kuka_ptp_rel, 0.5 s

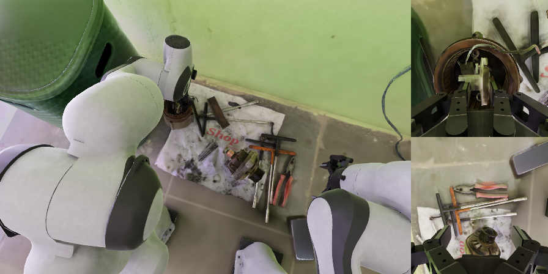R joints -1 -41 1 -153 0 113 45, 335 -228 335, 3 0 -100, -100 0 -3, 85. L joints -5 14 11 -129 2 130 -41, 477 294 120, -23 5 -97, 1 -100 -5, 27. Camera 231 80 921, 20 7 -98, 34 -94 0

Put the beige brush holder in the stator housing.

L: PTP_REL {A1 -0.18, A2 0.05, A3 0.16, A4 0.06, A5 -0.06, A6 -0.03, A7 0.09}
L: GRIP(41.8)
